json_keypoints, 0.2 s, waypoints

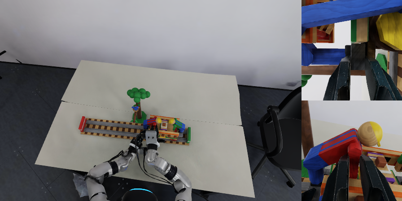R 406 -24 170, 99 -4 -13, -1 -98 17, 11. L 405 31 74, 89 -45 0, -1 -1 -100, 16. Camera 49 -21 1073, 49 3 -87, 9 -100 1
{"right": {"points": [287.2, -20.0, 185.7, 406.4, -9.0, 167.3, 405.9, -40.0, 172.8]}, "left": {"points": [297.7, 84.7, 74.1, 404.9, 30.9, 55.8, 405.2, 31.2, 91.8]}}

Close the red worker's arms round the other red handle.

{"right": {"points": [286.8, -24.8, 179.7, 406.2, -13.3, 164.8, 405.7, -40.9, 165.1]}, "left": {"points": [298.1, 85.7, 74.7, 405.2, 31.5, 57.5, 405.3, 31.7, 91.5]}}
